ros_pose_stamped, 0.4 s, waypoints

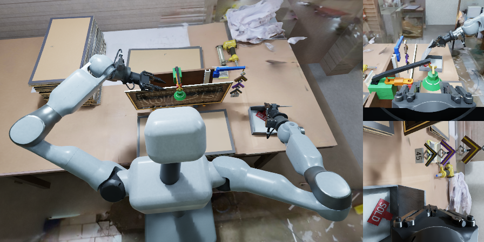R 420 -564 202, 85 -6 -52, 52 -4 85, 0. L 428 1 425, 0 -86 -50, -100 0 0, 41. Camera -193 -37 1215, 47 -3 -88, -9 -100 -1
right_pose: {position: {x: 0.4195, y: -0.5640, z: 0.2021}, orientation: {x: 0.640, y: 0.592, z: 0.336, w: 0.357}}
right_gripper: {position: 0.0000}
left_pose: {position: {x: 0.4280, y: 0.0006, z: 0.4252}, orientation: {x: 0.613, y: -0.613, z: 0.353, w: 0.353}}
left_gripper: {position: 0.0407}

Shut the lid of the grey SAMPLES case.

right_pose: {position: {x: 0.3954, y: -0.5622, z: 0.1894}, orientation: {x: 0.644, y: 0.591, z: 0.332, w: 0.355}}
left_pose: {position: {x: 0.4279, y: 0.0004, z: 0.4252}, orientation: {x: 0.613, y: -0.612, z: 0.353, w: 0.353}}
left_gripper: {position: 0.0408}
